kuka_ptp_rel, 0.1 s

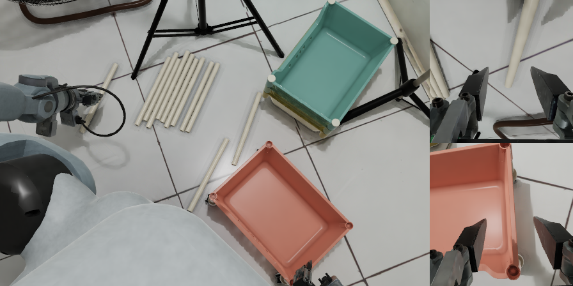R joints -116 57 17 133 45 -26 35, 218 -198 220, 56 6 -83, -7 -99 -12, 50. L joints 121 -19 -23 -88 82 6 7, 168 570 86, 42 12 -90, -46 88 -10, 43. Camera 109 28 1209, 17 16 -97, 68 -73 0

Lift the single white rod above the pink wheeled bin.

R: PTP_REL {A1 0.04, A2 -0.17, A3 -0.13, A4 0.00, A5 0.24, A6 0.15, A7 0.22}
R: GRIP(49.5)
L: PTP_REL {A1 -0.70, A2 -0.04, A3 0.88, A4 0.43, A5 1.36, A6 0.01, A7 0.08}
L: GRIP(42.3)
